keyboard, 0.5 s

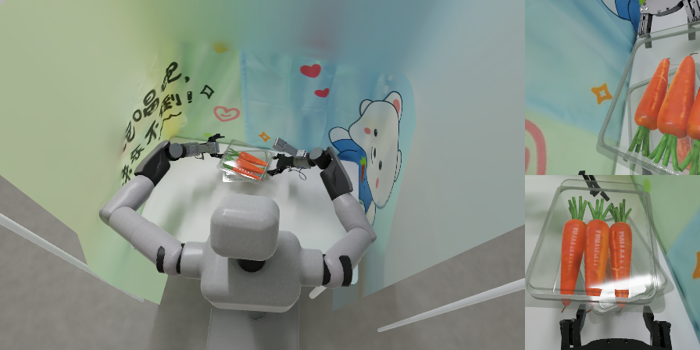R 56 1178 703, -69 67 27, 36 0 93, 70. L -169 1162 794, 68 54 49, 10 59 -80, 70. Camera 1319, 1 87 48, 100 -1 0

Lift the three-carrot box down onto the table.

R> a5 s32 k1 q5 l2 L> a9 s48 k4 q1 j2
